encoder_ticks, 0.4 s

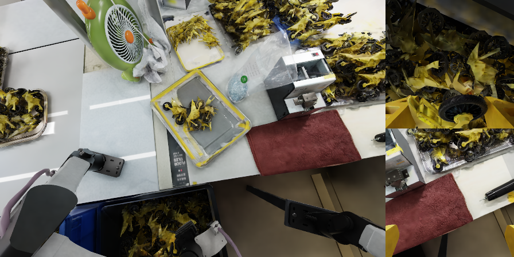R joints -12 77 98 -83 -5 -11, 280 -443 303, 47 -1 -88, 0 -100 1, 94. L joints -109 129 101 -59 1 -65, -143 -21 21, -2 -6 -100, -69 -72 6, 56. Camera 78 2 540, 24 13 -96, 23 -97 -7
1914,2928,3157,1107,1992,1928,94,811,3513,3193,1382,2054,1307,56

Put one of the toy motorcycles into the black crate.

1914,2928,3157,1107,1992,1928,94,807,3545,3162,1395,2051,1303,15
